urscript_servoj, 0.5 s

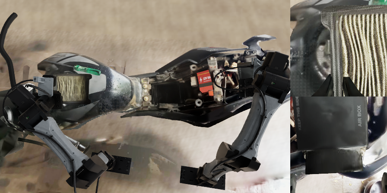R joints -16 106 128 -89 12 -23, 364 -370 1045, 31 -31 -90, 3 -94 33, 96. L joints 52 77 89 -66 23 39, 251 443 1046, 64 19 -74, 14 -98 -13, 13. Camera 30 -32 1821, 30 12 -95, 14 -99 -8
servoj([-0.2803, 1.8424, 2.2291, -1.5551, 0.2083, -0.4097]) # right
rq_move(6) # right
servoj([0.9123, 1.3373, 1.5496, -1.1483, 0.4044, 0.6790]) # left
rq_move(221) # left

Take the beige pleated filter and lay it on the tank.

servoj([-0.2803, 1.8424, 2.2282, -1.5557, 0.2083, -0.4097]) # right
rq_move(5) # right
servoj([0.9079, 1.4021, 1.5444, -1.1933, 0.3995, 0.6900]) # left
rq_move(255) # left
